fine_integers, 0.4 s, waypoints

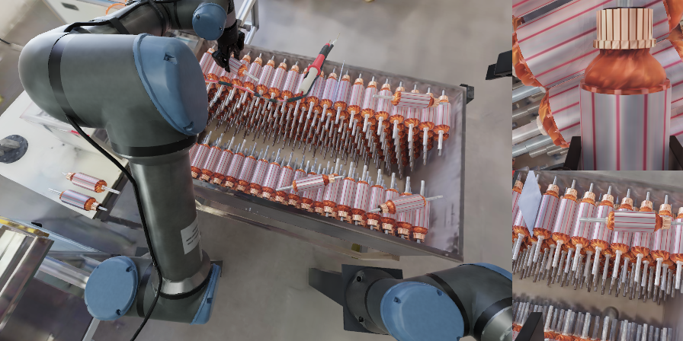R 373 -375 484, 51 -2 -86, -3 -100 1, 88. L 729 161 111, -1 0 -100, 82 -57 -1, 48. Camera 82 -8 793, 34 7 -94, 8 -100 -4
37278,-37505,48383,30180,-425,8246,8759,72928,16111,11068,-27786,-14585,203,4810

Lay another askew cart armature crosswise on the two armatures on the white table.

37280,-37505,48385,30180,-425,8247,8760,72411,16391,18180,-27824,-14600,132,824
